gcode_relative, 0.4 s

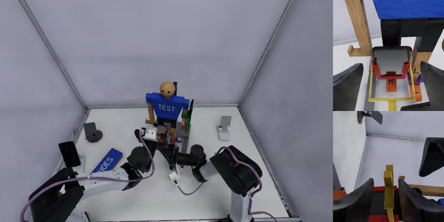R 321 5 142, 15 99 -2, -11 3 99, 38. L 365 22 236, 96 -25 11, -25 -97 1, 84. Camera -79 -18 836, 69 -1 -72, -2 -100 0

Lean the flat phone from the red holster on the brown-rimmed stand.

T1 G91 G1 X2.1 Y10.0 Z0.2 A-0.2 B-0.3 C-0.1 S38.4
T2 G91 G1 X0.0 Y0.0 Z0.0 A0.0 B0.0 C0.0 S83.6
